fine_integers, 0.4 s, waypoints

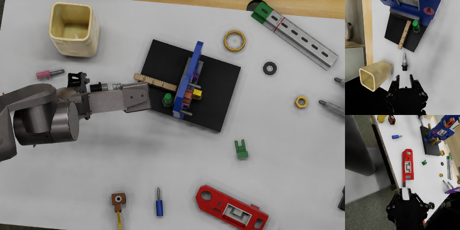R 124 -212 45, 48 35 -81, 87 -32 38, 20. L 388 189 69, 38 -4 -92, -91 -21 -37, 35. Camera 149 -7 1087, 20 2 -98, 10 -99 0
12444,-21236,4484,23449,18225,9730,2019,38761,18860,6870,-22422,18156,-4776,3513

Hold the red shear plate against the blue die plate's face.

12452,-21242,4488,23457,18236,9738,2062,39226,18690,5706,-22236,17990,-4492,3681
